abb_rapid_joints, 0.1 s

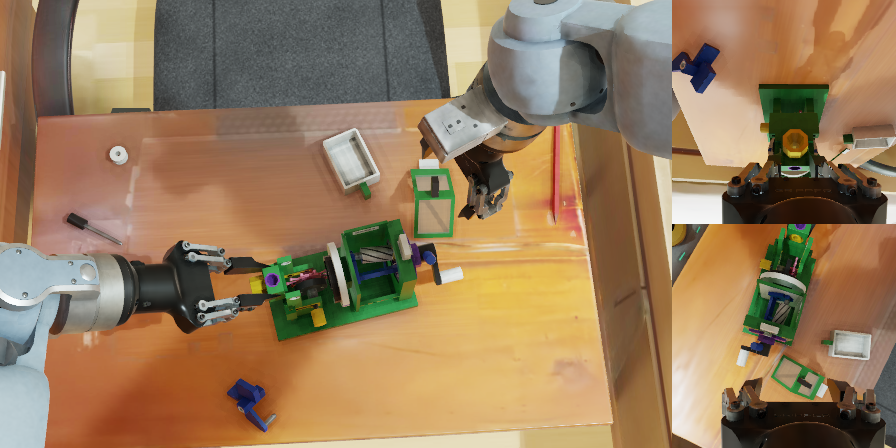R joints 29 50 -89 94 17 -18 -46, 445 -135 156, 2 17 -99, 88 46 9, 72. L joints 63 -74 -28 -92 -160 -4 -76, 362 58 100, 15 -78 -60, 98 19 0, 30. Camera 102 -2 1099, 31 -2 -95, -5 -100 0
T_ROB_R: MoveAbsJ [29.4,49.5,-89.4,93.9,16.5,-17.9,-46.2], vmax, fine, tool0;
T_ROB_R: g_MoveTo 72.0;
T_ROB_L: MoveAbsJ [63.0,-74.3,-27.8,-91.8,-159.7,-4.2,-76.4], vmax, fine, tool0;
T_ROB_L: g_MoveTo 30.0;

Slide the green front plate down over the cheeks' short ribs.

T_ROB_L: MoveAbsJ [62.8,-74.3,-27.7,-91.2,-159.7,-3.8,-76.2], vmax, fine, tool0;
T_ROB_L: g_MoveTo 19.3;
